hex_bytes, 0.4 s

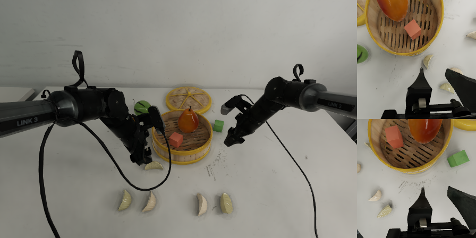R 190 452 407, -32 94 14, 65 10 76, 55. L -87 433 330, 25 95 17, 34 8 -94, 54. Camera 531, 1 67 74, 100 -2 0

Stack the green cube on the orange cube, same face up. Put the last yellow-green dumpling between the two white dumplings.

9AFBAE8BD8309A34276F67DD7FE9807EE8167FE744
